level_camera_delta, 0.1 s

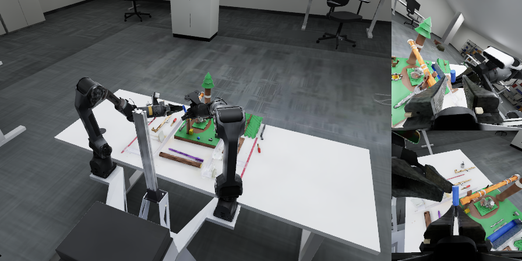R -43 724 1037, -53 64 56, 72 -1 69, 5. L -87 696 1046, 94 10 32, 32 -60 -73, 35. Camera 926, 0 62 78, 100 1 0

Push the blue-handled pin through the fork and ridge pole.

R500500500500500500495 L509500508501497501499
